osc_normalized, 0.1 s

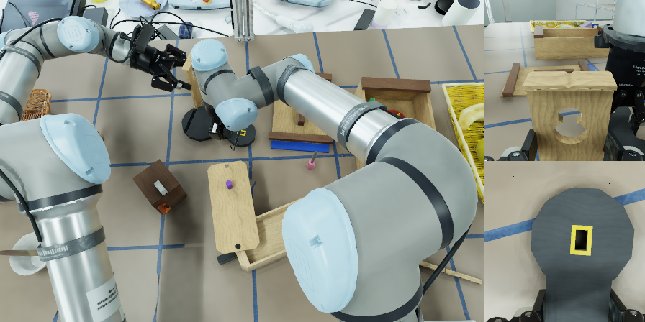R 649 74 14, 1 0 -100, -97 25 -1, 58. L 764 153 112, -23 -90 -37, -97 25 1, 64. Camera 174 -3 817, 41 3 -91, -3 -100 -4

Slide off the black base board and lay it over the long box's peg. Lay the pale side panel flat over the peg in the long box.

[-0.013, 0.004, 0.000, 0.000, 0.000, 0.000, 0.63, 0.000, 0.000, 0.000, 0.000, 0.000, 0.000, 0.46]
